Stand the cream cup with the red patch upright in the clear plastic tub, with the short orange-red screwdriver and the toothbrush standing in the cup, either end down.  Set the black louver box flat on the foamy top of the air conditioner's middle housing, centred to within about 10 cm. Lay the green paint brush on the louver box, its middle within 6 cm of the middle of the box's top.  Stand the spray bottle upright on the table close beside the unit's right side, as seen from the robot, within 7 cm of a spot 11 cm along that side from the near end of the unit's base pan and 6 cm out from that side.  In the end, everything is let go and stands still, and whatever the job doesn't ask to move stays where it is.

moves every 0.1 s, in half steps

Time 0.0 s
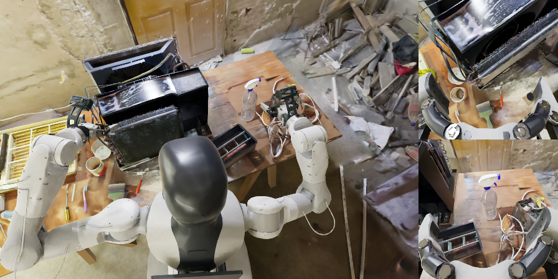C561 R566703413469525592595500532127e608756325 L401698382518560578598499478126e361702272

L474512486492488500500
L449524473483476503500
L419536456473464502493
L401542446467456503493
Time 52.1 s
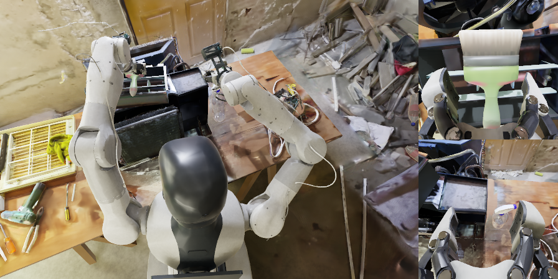C561 R501682434461542582589495545079e586696351 L423691437497588548600498508097e420656330

hold
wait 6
L498476489
L497450477
L477438454513504495500
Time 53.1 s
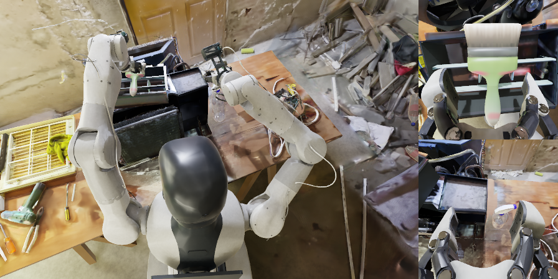C561 R501682434461542582589495545079e586696351 L422686434498587549600497508097e418654326

L456444436523506489500
L431466412528508483500
L422482404533510480500
L420492397531510478500
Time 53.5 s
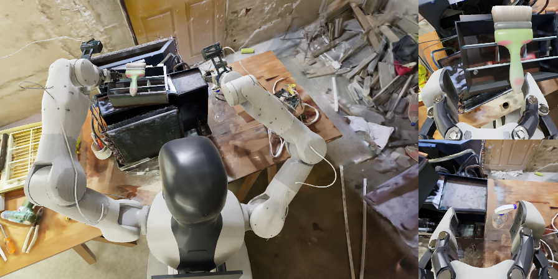C561 R501682434461542582589495545079e586696351 L408679418511574567599485500097e401651299

L421490399533510478500
L418496403533510480500
L414502404533508480500
L417514419526502483500
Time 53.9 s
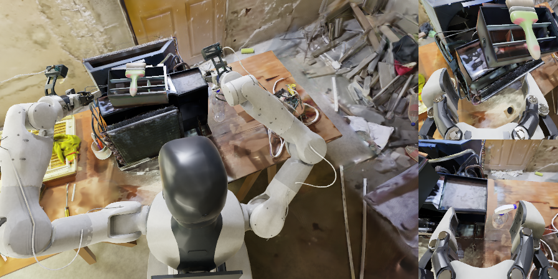C561 R501682434461542582589495545079e586696351 L390678399523554581596474490097e383665273

L422524434521498488500
L441530459511496494500
L456532476505494497500e486536470
L480518490e490520488
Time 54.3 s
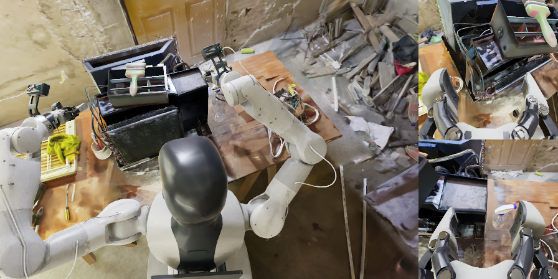C561 R501682434461542582589495545079e586696351 L378684391523547585595471491097e378675262

L495504497
hold
hold
hold
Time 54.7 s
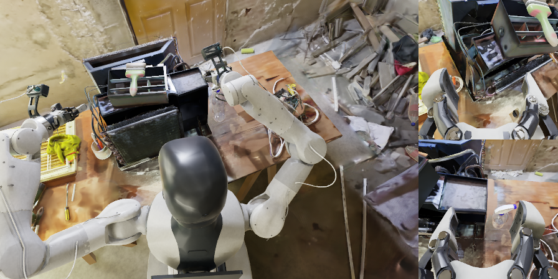C561 R501682434461542582589495545079e586696351 L378684391523547585595471491097e378676262

hold
hold
hold
hold
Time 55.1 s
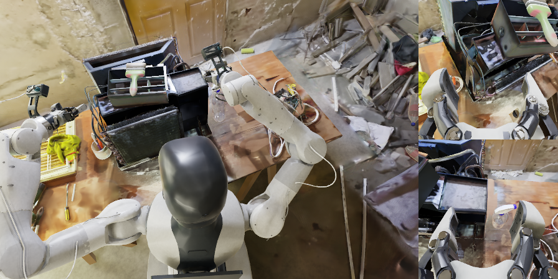C561 R501682434461542582589495545079e586696351 L378684391523547585595471491097e378676262

hold
hold
hold
hold
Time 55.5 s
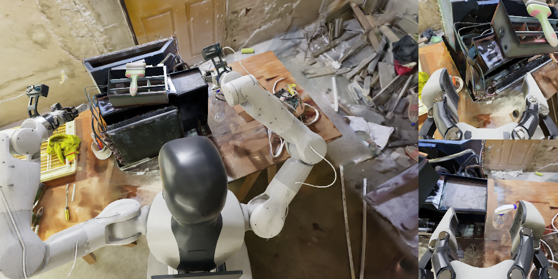C561 R501682434461542582589495545079e586696351 L378684391523547585595471491097e378676262

done
